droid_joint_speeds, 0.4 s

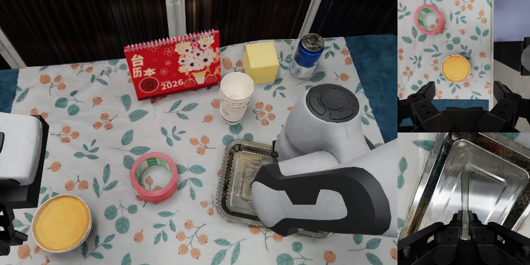R joints 5 9 4 -153 -2 162 48, 410 -179 47, 0 0 -100, -99 -14 0, 8. L joints -1 -41 0 -153 -1 112 46, 327 242 308, -1 -1 -100, -100 3 1, 85. Camera 182 18 785, 43 -4 -90, -9 -100 0

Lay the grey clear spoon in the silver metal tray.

[-0.01, 0.00, 0.00, 0.01, 0.00, -0.01, -0.01, 1.00, 0.00, 0.00, 0.00, 0.00, 0.00, 0.00, 0.00, 0.00]
